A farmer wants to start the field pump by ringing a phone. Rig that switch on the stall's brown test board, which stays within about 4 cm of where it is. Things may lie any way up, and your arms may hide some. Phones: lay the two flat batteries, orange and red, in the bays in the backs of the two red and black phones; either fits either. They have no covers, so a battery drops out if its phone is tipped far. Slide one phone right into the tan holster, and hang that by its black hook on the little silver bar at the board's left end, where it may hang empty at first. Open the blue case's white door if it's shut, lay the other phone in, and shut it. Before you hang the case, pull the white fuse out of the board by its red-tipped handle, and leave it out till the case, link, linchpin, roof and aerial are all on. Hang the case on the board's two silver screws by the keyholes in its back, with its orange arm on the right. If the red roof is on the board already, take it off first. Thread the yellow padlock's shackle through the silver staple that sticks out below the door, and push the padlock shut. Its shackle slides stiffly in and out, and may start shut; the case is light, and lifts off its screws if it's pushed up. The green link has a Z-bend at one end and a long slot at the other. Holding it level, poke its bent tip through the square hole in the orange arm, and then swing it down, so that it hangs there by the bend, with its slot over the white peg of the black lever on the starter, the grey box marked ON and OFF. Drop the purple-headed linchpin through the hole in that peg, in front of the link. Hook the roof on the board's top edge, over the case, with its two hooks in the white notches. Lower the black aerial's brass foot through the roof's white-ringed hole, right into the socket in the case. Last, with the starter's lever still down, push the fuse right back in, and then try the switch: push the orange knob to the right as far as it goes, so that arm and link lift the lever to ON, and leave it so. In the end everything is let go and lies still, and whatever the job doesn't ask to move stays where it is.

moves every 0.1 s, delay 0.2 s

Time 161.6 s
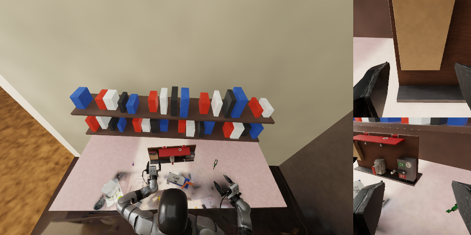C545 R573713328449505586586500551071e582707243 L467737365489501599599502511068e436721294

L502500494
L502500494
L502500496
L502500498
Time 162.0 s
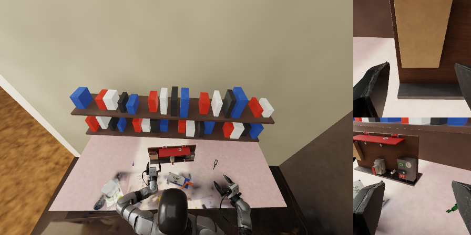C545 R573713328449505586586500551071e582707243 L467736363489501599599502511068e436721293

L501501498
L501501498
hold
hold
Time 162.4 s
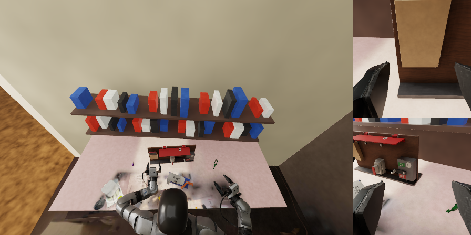C545 R573713328449505586586500551071e582707243 L467736363489501599599501511068e435720293

hold
hold
Le502511490
Le505522481
L500495503e509529476
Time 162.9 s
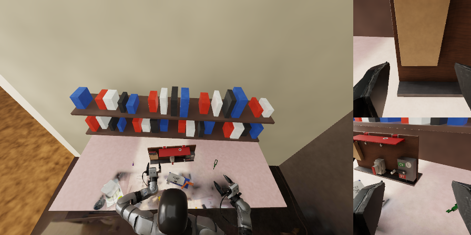C545 R573713328449505586586500551071e582707243 L467738362488502599599501512068e436723291

L499490505e513529478
L497493503e516528478
L495499500
L494502499
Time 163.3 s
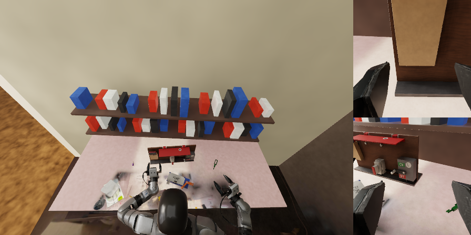C545 R573713328449505586586500551071e582707243 L469736363490500599599500510068e438729286

L495505498
L497507497
L498505498
L499502499
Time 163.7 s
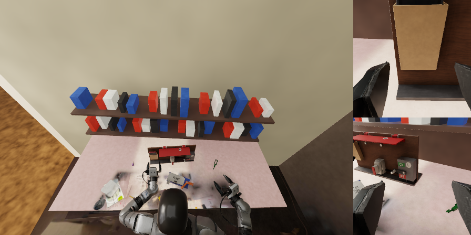C545 R573713328449505586586500551071e582707243 L467736363489500599599501511068e440732283

hold
hold
hold
hold
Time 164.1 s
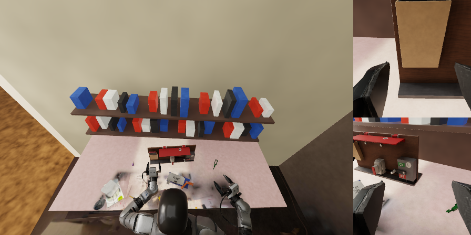C545 R573713328449505586586500551071e582707243 L467736363488501599599501512068e440733282

hold
R495502502499500500464 L500500499500502499500
R490504505499501500464 L500499498500503499500
R485507506499501500478 L499498498500504499500
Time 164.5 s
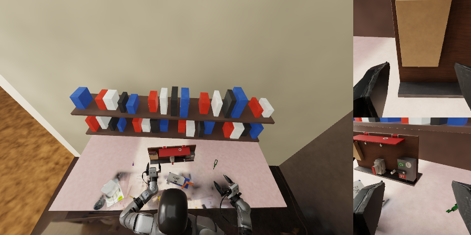C545 R573713328449505586586500551065e582707243 L467736362489501599599501511068e440733282

R483508507 L499497498501505499500
R483507507 L499497498501505499500
R484507507499500499500 L499496498501505499500
R484508506 L499496498500505499500
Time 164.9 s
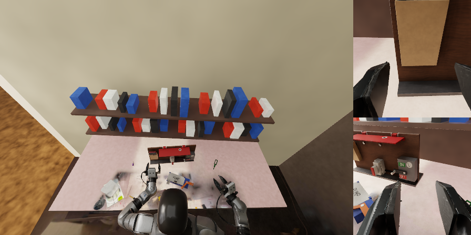C545 R569714330450506587587502550036e582708244 L467736362494501600600501506068e438732280

R484507506498500499500 L498497498500505499500
R483507506 L498497497500505500500
R483508506498500499500 L498497497500505500500
R482508506498500499500 L498496498501505500500
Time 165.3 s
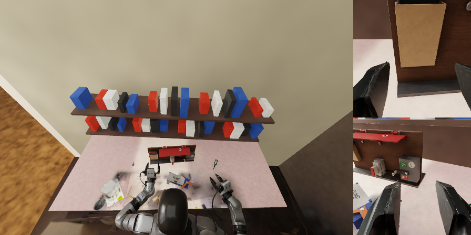C545 R563717333452507587588502548036e582710246 L467735361501501600600501499068e436730279

R482508506498500499500 L498496498501504499500
R482508506498500499500 L497496498500504499500
R483508506498500499500 L496496498500504500500
R482509506497500499500 L497496498500505500500
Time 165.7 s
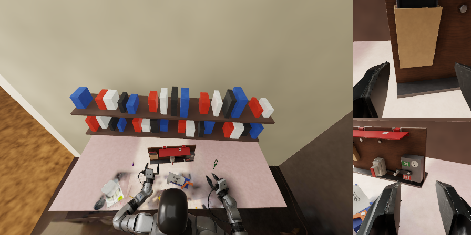C545 R559719336453508588588503547036e583711248 L466734360507501600600501493068e434728277

R483508505 L497496498500505499500
R482508505498500498500 L496496497500504499500
R483508505498500498500 L496495497500504499500
R482508505 L496495497500504500500
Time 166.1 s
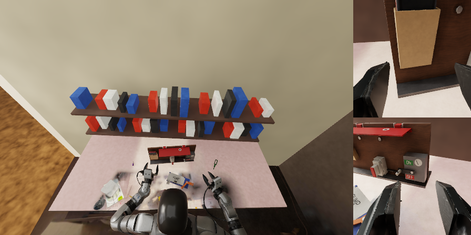C545 R554721338454510588589504545036e583713251 L466734359513501599599502487068e432725276

R482508505497499499500 L496495497500505500500
R482507506 L495495497500505499500
R482508505497500499500 L495495497500504499500
R482508505 L495495497499504499500
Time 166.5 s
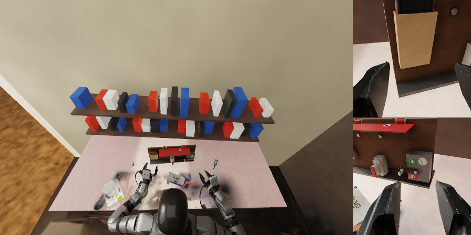C545 R550723341455512589589505544036e584715255 L465733357519501598598502481068e430722274

R482508504498500499500 L495495498499504500500
R482507505498500500500 L494494497500504499500
R482507504498500500500 L494493496500504499500
R482507504498500499500 L492493496500504499500
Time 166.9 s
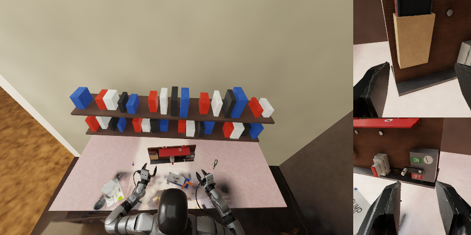C545 R544725344457515589590506543036e583718260 L465731356526503596597502474068e428718273

R481507504498500499500 L492492496500504499500
R481506505498500499500 L493492496500503499500
R481506505 L492493497500503499500
R481506504498499499500 L493492497500504499500
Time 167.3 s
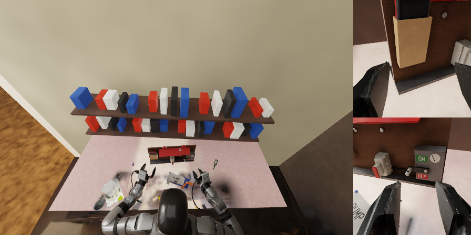C545 R540727346458517589591508541036e582721264 L463730354531504595595501469068e426714271

R482506504498500499500 L492492497500504499500
R483506504 L489492496500503500500
R482506504498500498500 L488491495500502499500
R482505505498500498500 L488489494501502499500
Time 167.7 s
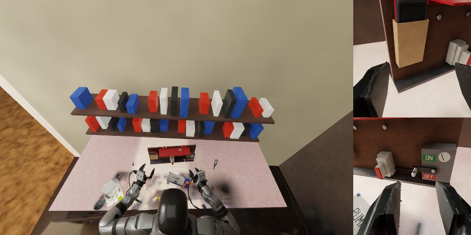C545 R534729349459519589591509540036e580724270 L462729351538505592592500462068e425709270

R482505505 L489488495501503499500
R482506504498500499500 L489487495502503499500
R482506504498500499500 L488487496502503499500
R481505504498500498500 L487486496502503499500
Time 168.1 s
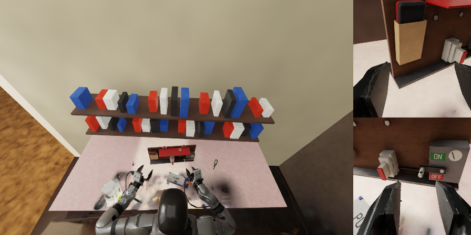C545 R529731351460522589592510538036e577727275 L460727348542506590591499458068e424704268

R482504504 L488486496502502499500
R482504504499500498500 L488485496502501499500
R482505504499501498500 L488485496503501500500
R481504504499501498500 L488485495503502500500
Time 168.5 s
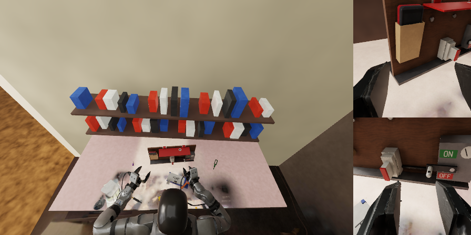C545 R523734353462526589593511536036e572730280 L457725345547507588588497453068e424699266

R482504503499501497500 L487485495503502500500
R481503503499501497500 L486488494
R481503504499501497500 L486489494501500500500
R481503504499501497500 L487489493501501500500
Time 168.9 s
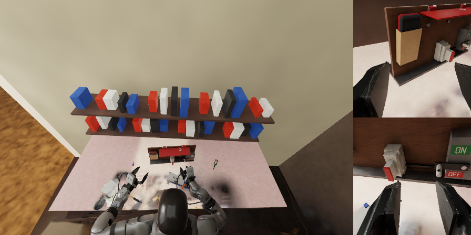C545 R519736355465529589594511533036e568732284 L455721342551505586586498449068e424697262

R482503504 L488490494
R483503503499501497500 L486491493501500500500
R483503503499502497500 L485492492500500500500
R483502502499503497500 L484492491
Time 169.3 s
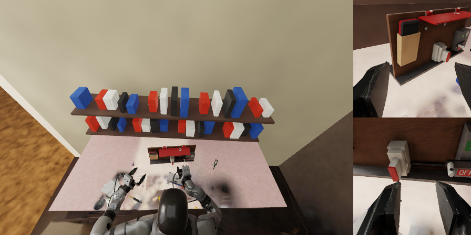C545 R514738356469533589595511529036e563734288 L452718339553504584585498447068e425697258

R485502502500502496500 L485493491500499501500
R486500502501502496500 L485493492
R486499501501501497500 L486494493
R486499501501501497500 L486494494
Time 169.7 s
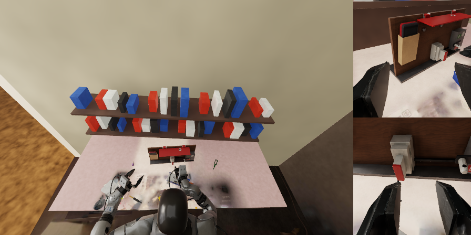C545 R511741358474537589597509525036e558735290 L449716335555504583583499445068e426696254

R487498501 L487495495500499500500
R488497501502500498500 L487495495
R489495501 L488497496
R488495501502500498500 L490498498499497500500
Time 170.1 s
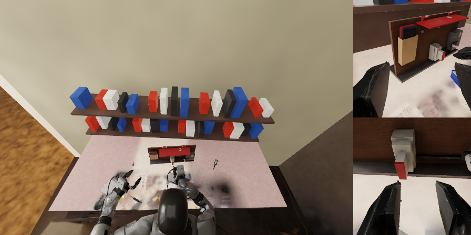C545 R508743358478540589598507521036e554735292 L447714333557504582582500443068e427696251

R488495501502501497500 L491499501500497500500
R488496501502501497500 L492499501
R489497500502501497500 L492500501
R490496500502501498500 L492500501
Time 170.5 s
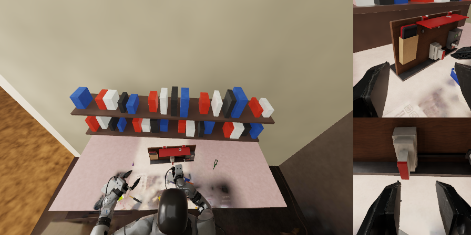C545 R506744359482542589598506517036e551735293 L446713332557505582582500443068e427696250

R489494500502500498500 L494500501
R489494501502500498500 L496500500
R488495501502500497500
R489495501502500497500
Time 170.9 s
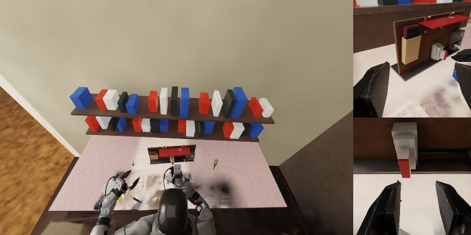C545 R505745359486544589599505514036e548736294 L445713332555504583583500445068e427696250

R489495500503500498500
R489495500503500498500
R488494500503500498500
R488493501503500498500
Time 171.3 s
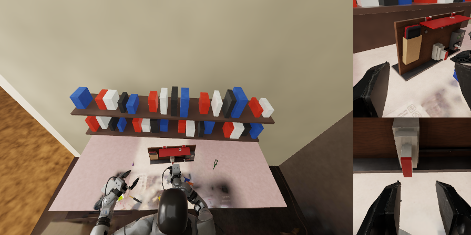C545 R505746360489546588599503511036e546735294 L444713332555504583584500445068e427696250

R489492501503499498500
R490491500503498499500
R491491500504498500500
R491491499504497500500
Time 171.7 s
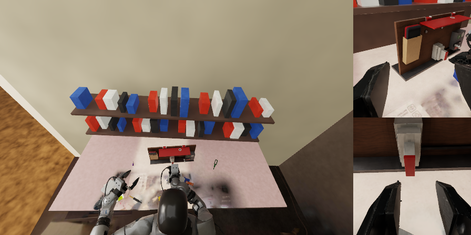C545 R504747360492547588600501508036e543735295 L444713332555504583584500445068e427696250

R491490499504497500500
R491491499504497500500
R493491500503498500500
R495494500
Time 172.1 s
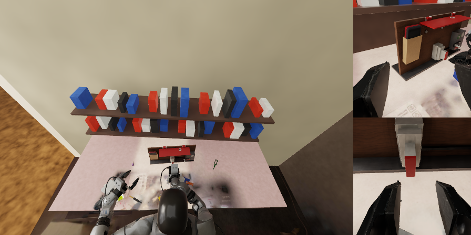C545 R503746360492546589600500508036e543735295 L444713332555504583584500445068e427696250

R497496500
R498499499
hold
hold
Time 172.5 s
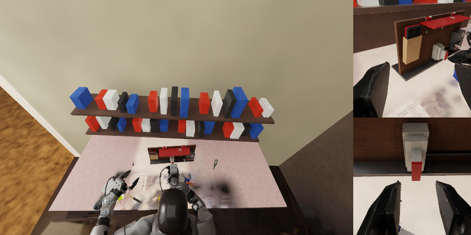C545 R502745360491544589600500510036e543735296 L444713332555504583584500445068e427696250

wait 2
R499502508
R498504514
R499507517501500501500
R501506512
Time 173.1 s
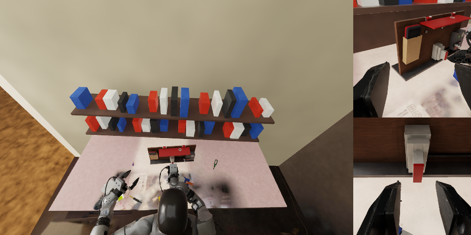C545 R501745361491544589599500510036e542734296 L444713332555504583584500445068e427696250

R501504510
R501503510
R501503510
R501503508
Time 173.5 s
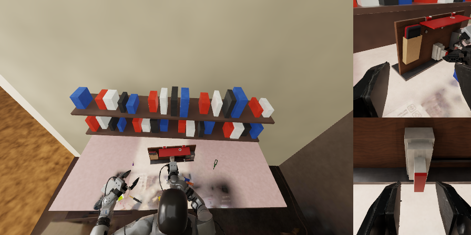C545 R500746365490543590599500511036e541733298 L444713332555504583584500445068e427696250

R501502507
R501502507
R501501507
R501502507
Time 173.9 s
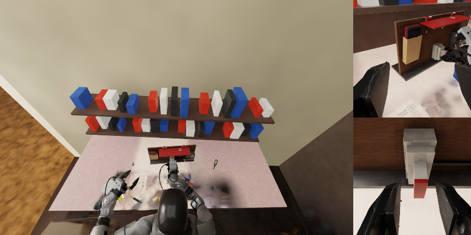C545 R500747368490543590599500511036e541732299 L444713332555504583584500445068e427696250

R501501505
R502500504
R502499503
R501499502
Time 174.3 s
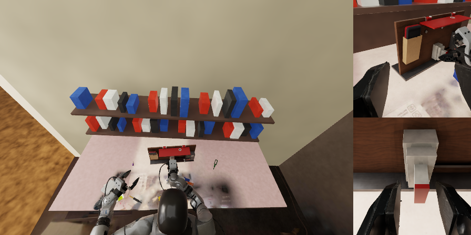C545 R500748369490543590599500511036e540732299 L444713332555504583584500445068e427696250

R502500502
R502500502
R501499501
R501500501
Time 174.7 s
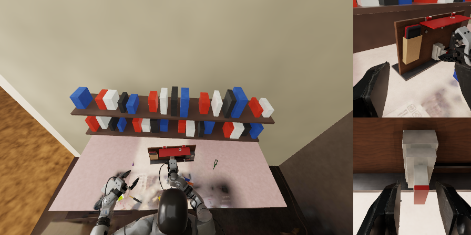C545 R500748369490543590599501510036e540732300 L444713332555504583584500445068e427696250

hold
R501500500501500500464
R500500500501500500464
R500500500500500500479
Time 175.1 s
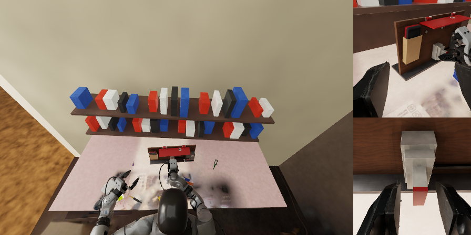C545 R500748370491543590600501510021e540732300 L444713332555504583584500445068e427696250

R500501499500500500488
R500501499500500500488
R500501499500500500488
hold
hold
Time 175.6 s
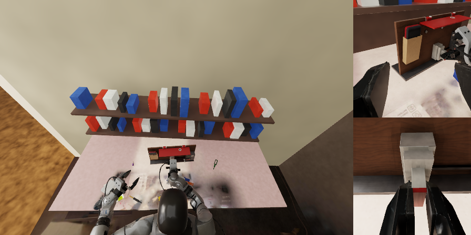C545 R501748370491542590600501510012e540732299 L444713332555504583584500445068e427696250

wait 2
R500501495
R501501491
R501500488
R502500488
R501500489
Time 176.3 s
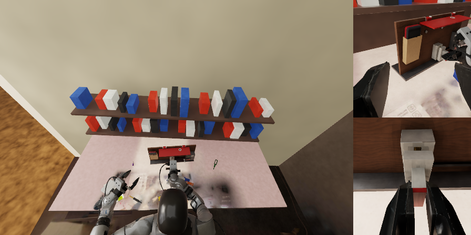C545 R501748367491542590600501510012e541733298 L444713332555504583584500445068e427696250

R501497491
R500497492
R500498493
R500498494
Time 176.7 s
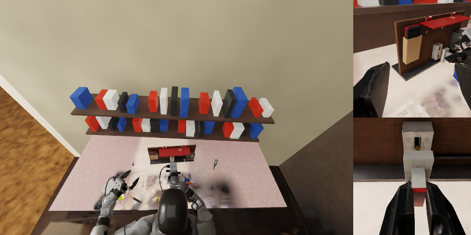C545 R501748364491542590599500510012e542734296 L444713332555504583584500445068e427696250

R500499495
R500499494
R500499495
R500499497
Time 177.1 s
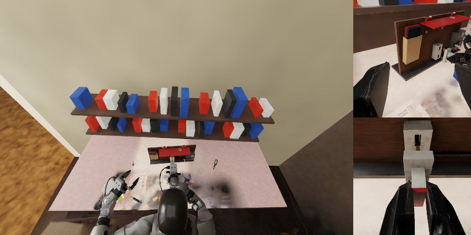C545 R501747362490542590599500510012e543735295 L444713332555504583584500445068e427696250

hold
hold
hold
R514497497498495503490
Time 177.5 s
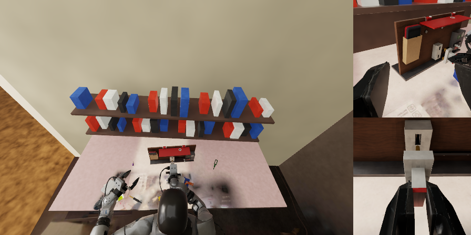C545 R501747361490542590599500511012e544735294 L444713332555504583584500445068e427696250

R528494494497491505490
R529491493498490506490
R525489492498491506490
R529491492499493506490
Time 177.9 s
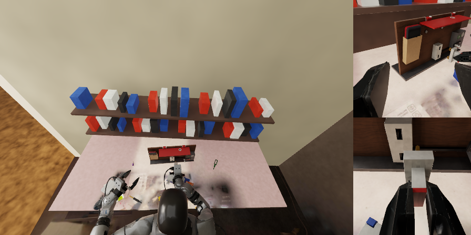C545 R509747360486544589599502515012e551735293 L444713332555504583584500445068e427696250

R537493492499495505490
R523493495500497504490
R522491497501498503490
R530494496500498502490
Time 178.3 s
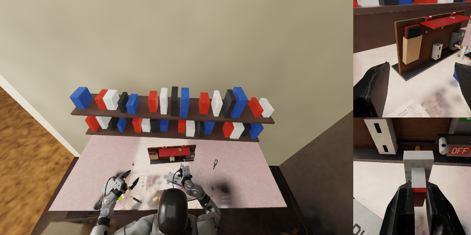C545 R519746356476545586597507523012e563733287 L444713332555504583584500445068e427696250

R541495494
R525493497
R525491500503500502490
R532493500503501500490
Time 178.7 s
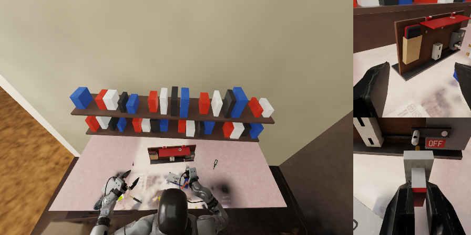C545 R529745352473546585596508526012e572730281 L444713332555504583584500445068e427696250

R541495499503502498490
R529492502503502500490
R525493505504502499490
R525495507504502498490
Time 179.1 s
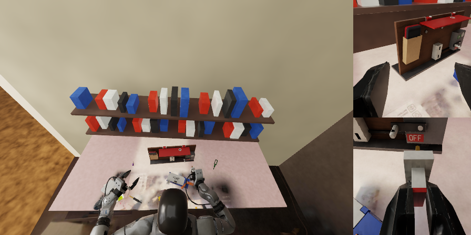C545 R539745350473546584596508527012e578726275 L444713332555504583584500445068e427696250

R528499507504503497490
R524498507504504497490
R521498506503504497490
R519497506503503497490
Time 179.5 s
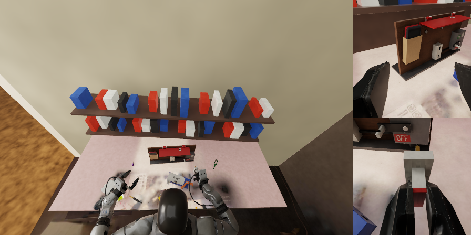C545 R546745351474544586596506527012e580724271 L444713332555504583584500445068e427696250

R517497505503503498490
R516497505503503498490
R515497505502503498490
R515497505502502498490
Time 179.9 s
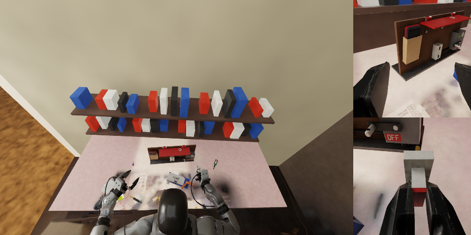C545 R548746351475544586597504526012e581723270 L444713332555504583584500445068e427696250

R515498504502502498490
R515497504502503498490
R512496504502503498490
R510496504502503499490
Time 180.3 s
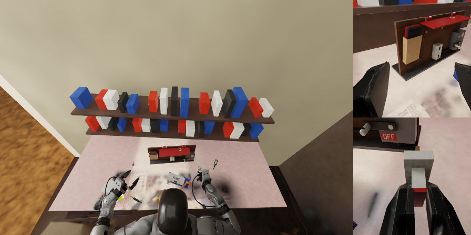C545 R550746351475543587597503526012e581723270 L444713332555504583584500445068e427696250

R510497504502502499490
R510497504502502499490
R509497503501502499490
R507497502
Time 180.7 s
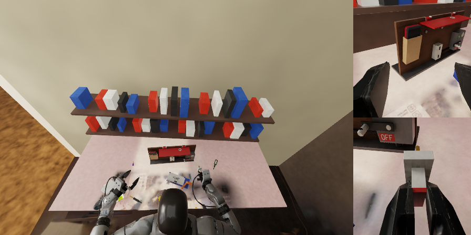C545 R552746352476543587597502525012e581722269 L444713332555504583584500445068e427696250

R504498501
R502500500
hold
hold
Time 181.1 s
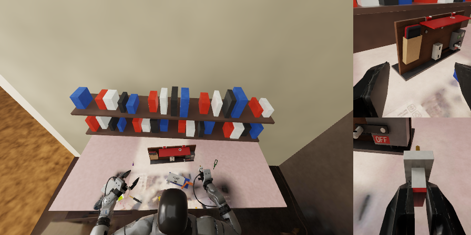C545 R553745352478542588597501524012e581722269 L444713332555504583584500445068e427696250

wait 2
R500506500
R500511500499500499490
R499513501
R498509500
R498506501
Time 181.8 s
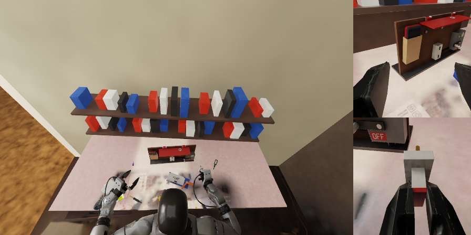C545 R554748352479544587597501523012e581723269 L444713332555504583584500445068e427696250

R497505501
R497507500
R497506500
R498506500500499500490
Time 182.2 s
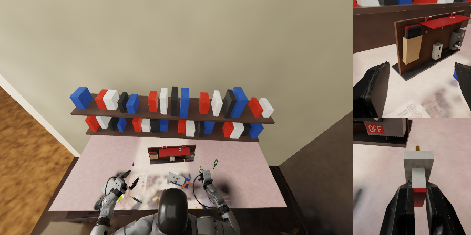C545 R554750352479544587597501523012e580724269 L444713332555504583584500445068e427696250

R498507500
R497506500
R497503500
R497501500
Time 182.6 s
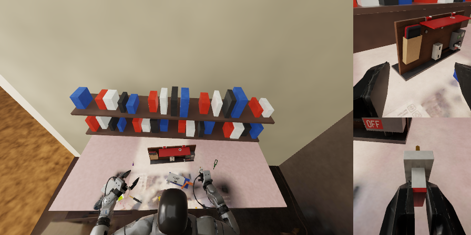C545 R554752352479544587597501523012e580724269 L444713332555504583584500445068e427696250

R497501500
R497501500
R497500500
R497500499
